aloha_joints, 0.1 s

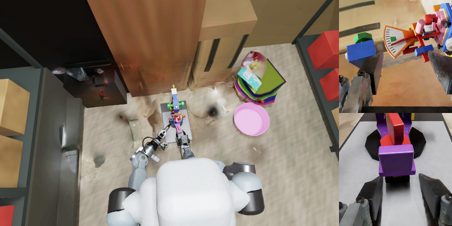R joints -51 70 -50 63 46 26 42, 420 -55 26, 87 14 -47, 15 -99 -1, 46. L joints -100 83 156 -82 116 -25 -31, 424 22 201, 73 -67 -13, 5 24 -97, 55. Camera 51 38 1493, 34 -2 -94, -11 -99 -1
[-1.741, 1.444, 2.721, -1.425, 2.023, -0.440, -0.535, 0.55, -0.889, 1.215, -0.875, 1.091, 0.795, 0.452, 0.729, 0.45]

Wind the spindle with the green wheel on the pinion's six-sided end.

[-1.741, 1.444, 2.721, -1.425, 2.023, -0.440, -0.535, 0.56, -0.919, 1.144, -0.891, 1.238, 0.755, 0.426, 0.802, 0.45]
